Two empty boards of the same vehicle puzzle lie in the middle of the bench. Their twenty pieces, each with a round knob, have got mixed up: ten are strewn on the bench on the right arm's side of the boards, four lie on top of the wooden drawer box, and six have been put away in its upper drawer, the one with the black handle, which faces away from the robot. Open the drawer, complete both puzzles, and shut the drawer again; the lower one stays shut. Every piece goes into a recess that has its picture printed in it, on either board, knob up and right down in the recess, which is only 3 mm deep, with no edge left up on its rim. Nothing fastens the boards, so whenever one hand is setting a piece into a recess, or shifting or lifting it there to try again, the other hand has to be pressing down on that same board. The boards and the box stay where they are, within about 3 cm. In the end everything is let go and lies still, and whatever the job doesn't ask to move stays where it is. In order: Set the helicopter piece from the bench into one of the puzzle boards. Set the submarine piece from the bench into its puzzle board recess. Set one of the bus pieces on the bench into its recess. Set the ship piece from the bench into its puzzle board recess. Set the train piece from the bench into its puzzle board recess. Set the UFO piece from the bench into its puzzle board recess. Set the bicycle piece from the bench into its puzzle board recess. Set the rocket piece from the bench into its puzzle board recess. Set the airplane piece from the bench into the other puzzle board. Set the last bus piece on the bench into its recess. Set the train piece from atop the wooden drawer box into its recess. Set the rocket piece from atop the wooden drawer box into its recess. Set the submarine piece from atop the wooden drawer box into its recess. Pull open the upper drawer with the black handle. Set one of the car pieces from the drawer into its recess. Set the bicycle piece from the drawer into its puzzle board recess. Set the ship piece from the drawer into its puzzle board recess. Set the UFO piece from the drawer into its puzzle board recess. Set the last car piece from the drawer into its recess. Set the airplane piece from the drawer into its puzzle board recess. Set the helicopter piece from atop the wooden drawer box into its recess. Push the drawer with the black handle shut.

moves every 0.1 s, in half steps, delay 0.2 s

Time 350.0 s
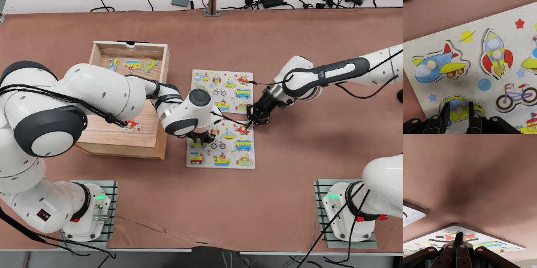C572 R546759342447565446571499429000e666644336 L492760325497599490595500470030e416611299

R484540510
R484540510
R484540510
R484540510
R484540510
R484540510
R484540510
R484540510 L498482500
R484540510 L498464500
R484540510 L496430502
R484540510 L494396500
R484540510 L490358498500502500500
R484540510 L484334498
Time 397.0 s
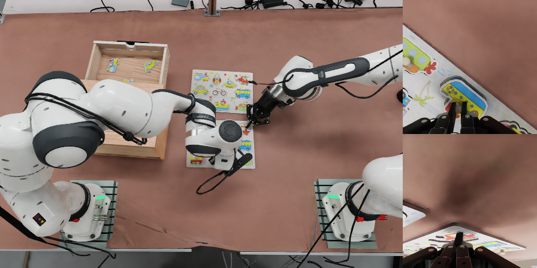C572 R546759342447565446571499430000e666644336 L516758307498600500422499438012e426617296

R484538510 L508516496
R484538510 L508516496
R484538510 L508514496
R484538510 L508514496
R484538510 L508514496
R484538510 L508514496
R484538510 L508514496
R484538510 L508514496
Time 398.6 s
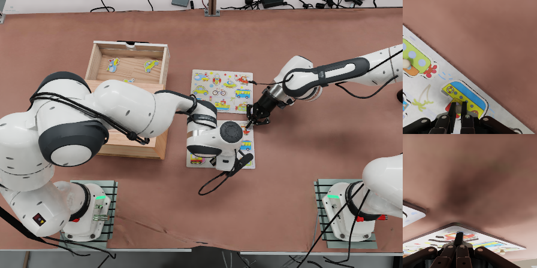C572 R546759342447565446571499430000e666644336 L517760307499600500423499436012e427618297

R484538510 L498502500500500500518
R484538510 L498500500500500500507
R484536510
R484536510
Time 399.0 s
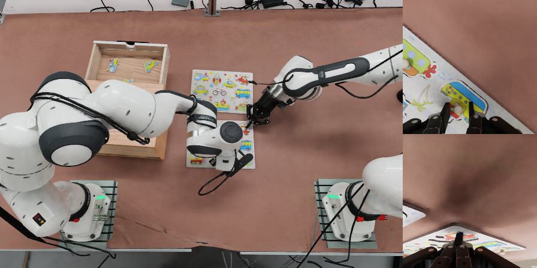C572 R546759342447565446571499430000e666644336 L517760306498600500423499436030e427619297

R484536510
R484536510
R484536510
R484536510
R484536510
R484536510
R484536510
R484536510 L498480500
R484536510 L498462500
R484536510 L492428504498502498500
R484536510 L484396508
R484536510 L461364519494506500500
R484536510 L437344528494510502500
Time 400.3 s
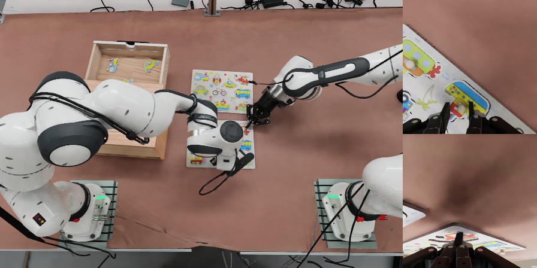C572 R546759342447565446571499430000e666644336 L519756307501600500423500436030e424616296

R484536510 L413342538494512502500
R484536510 L417384526496510502500
R484536510 L409394523496510502500
R484536510 L407396521494510502500
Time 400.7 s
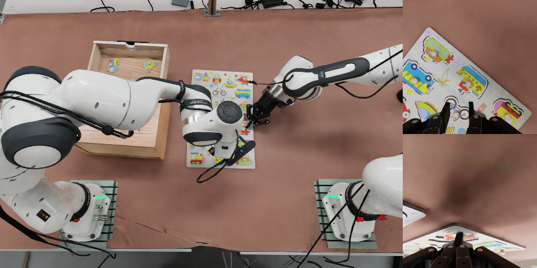C572 R546759342447565446571499430000e666644336 L516738313502600498422500437030e416609293

R484538510 L403384525492512502500
R484538510 L397370537494512500500
R484538510 L395364541496512500500
R484538510 L387372545496512500500
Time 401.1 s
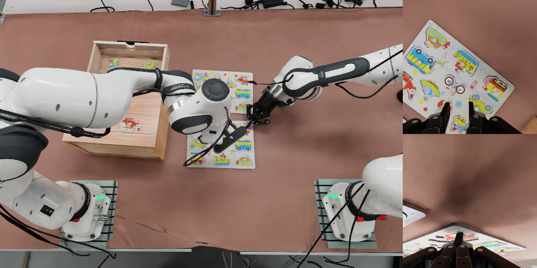C572 R546759342447565446571499430000e666644336 L505721321503600494420499440030e405600284

R484538510 L383384545496512500500
R484538510 L387416545496510498500
R484538510 L395444545496510498500
R484538510 L403466541494510498500
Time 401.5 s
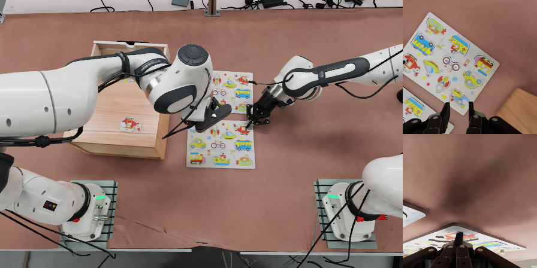C572 R546759342447565446571499430000e666644336 L494705330503600493418498443030e397595274

R484538510 L429482520494508498500
R484538510 L433490520492508498500
R484538510 L431492522492508496500
R484538510 L421492532492510496500
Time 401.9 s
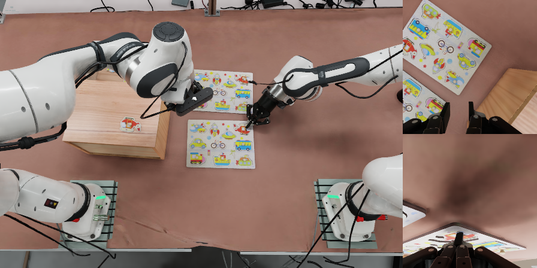C572 R546759342447565446571499430000e666644336 L481700340503600493417498444030e393593269

R484538510 L433490520492508496500
R484538510 L431488522492508496500
R484538510 L431486522494510496500
R484538510 L423486530494510494500
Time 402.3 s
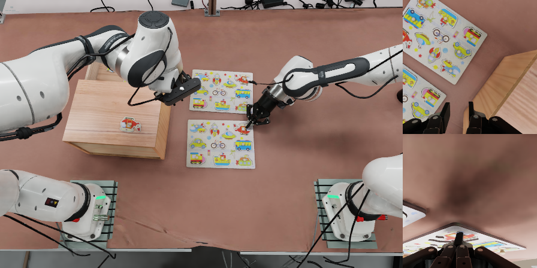C572 R546759342447565446571499430000e666644336 L472700348503599491416498446030e392593270

R484538510 L437486518494508494500
R484538510 L435488520492508494500
R484538510 L433488522492510494500
R484538510 L427488528492510494500
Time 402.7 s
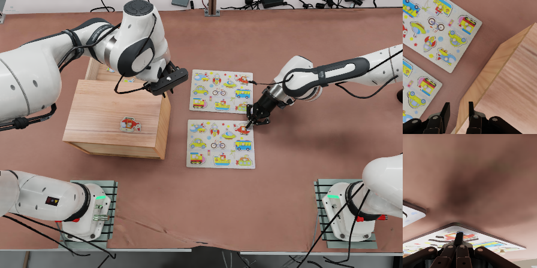C572 R546759342447565446571499430000e666644336 L462700355504599490415498447030e390593272

R484538510 L443488518492508494500
R484538510 L443488522492508494500
R484538510 L445486528492510494500
R484538510 L439486538492512494500
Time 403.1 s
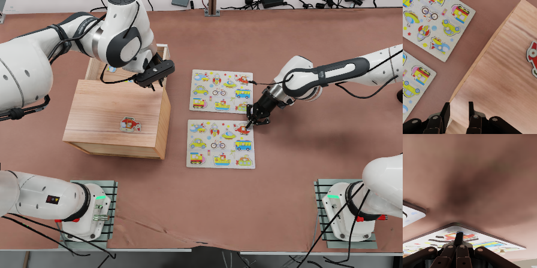C572 R546759342447565446571499430000e666644336 L452700362504599489414498448030e389593273

R484538510 L453488531492510494500
R484538510 L451490537492510494500
R484538510 L449494541490510494500
R484538510 L441496550490512494500
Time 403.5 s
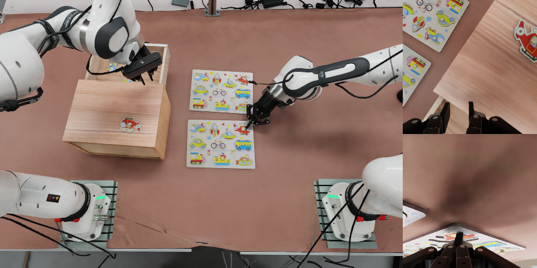C572 R546759342447565446571499430000e666644336 L444699367505599488414498449030e388593274

R484538510 L455496541490512494500
R484538510 L451498545490512494500
R484538510 L449498547490512496500
R484538510 L440496554492512496500
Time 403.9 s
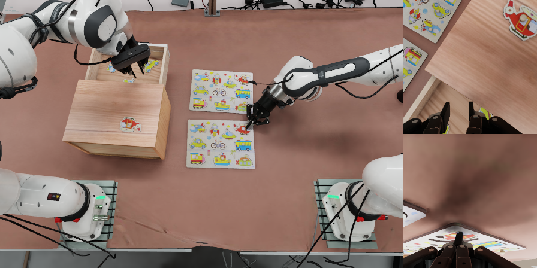C572 R546759342447565446571499430000e666644336 L435699375507599486413499451030e386594278

R484538510 L455496543492512496500
R484538510 L453506543492512494500
R484538510 L451518543492512494500
R484538510 L443526548492514494500
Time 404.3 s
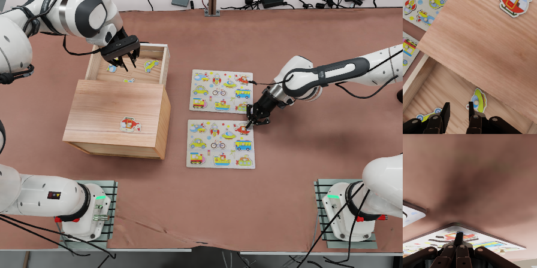C572 R546759342447565446571499430000e666644336 L426700383508599485412499452030e385595284

R484538510 L457520537492512496500
R484538510 L475540519492510496500
R484538510 L492560504494510496500
R484538510 L498574494496510496500
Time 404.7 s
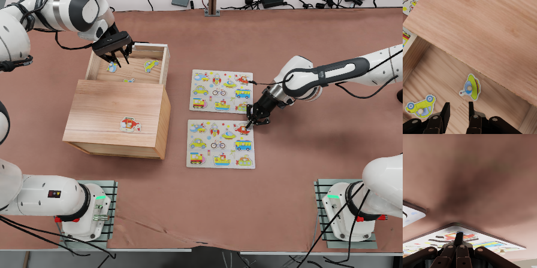C572 R546759342447565446571499430000e666644336 L418704389508598483412499453030e384597290

R484538510 L500562492498510496500
R484538510 L499556480498510496500
R484538510 L499544472498510496500
R484538510 L499536468500508496500
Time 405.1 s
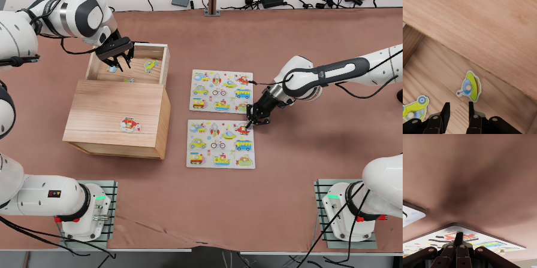C572 R546759342447565446571499430000e666644336 L418714389508598481411498454030e384599294

R484538510 L499530466500508496500
R484538510 L501518472500508496500
R484538510 L503514474500508496500
R484538510 L505510478500508496500
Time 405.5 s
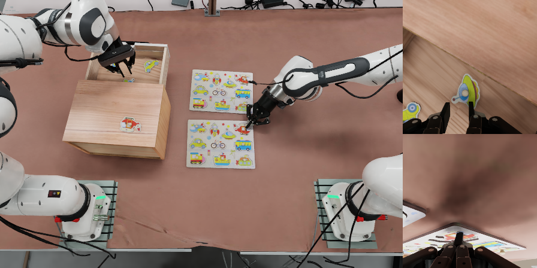C572 R546759342447565446571499430000e666644336 L417720386508598480411498455030e384599295

R484540510 L505512478500508496500
R484540510 L505514478500508496500
R484540510 L505512480500508496500
R484540510 L507512482500508496500
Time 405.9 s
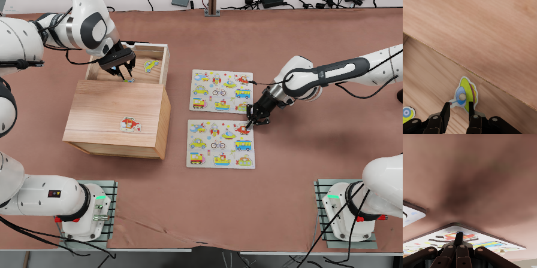C572 R546759342447565446571499430000e666644336 L417722385508598480411498455030e384599295

R484540510 L506512484500508496500
R484540510 L506508486500508496500
R484540510 L508506488500508496500
R484540510 L508502488500508496500
